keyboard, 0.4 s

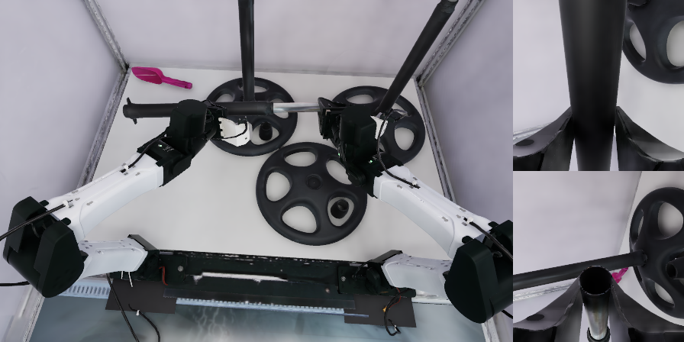R 177 581 490, 2 27 96, 6 96 -27, 24. L -122 603 494, 34 40 85, 5 90 -44, 37. Camera 825, 0 89 46, 100 0 0

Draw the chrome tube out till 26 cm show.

R> d18 r2 s1 x24 L> a12 x37
